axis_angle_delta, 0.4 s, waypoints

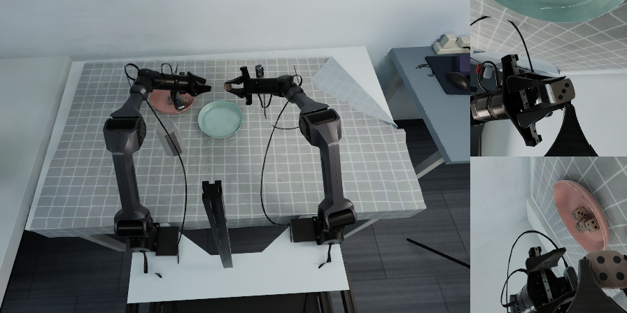R 528 1 121, 33 88 -33, -50 -14 -86, 26. L 525 96 137, 26 -86 -44, 88 40 -25, 49. Camera -196 -7 937, 46 0 -89, -4 -100 -2

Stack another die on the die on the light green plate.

right position: -3.0 -0.4 -2.0; rotation: -0.12 0.90 -0.41 20.7; gripper: 0.0
left position: -0.3 4.0 -1.5; rotation: 0.83 -0.52 -0.22 22.1; gripper: 5.0
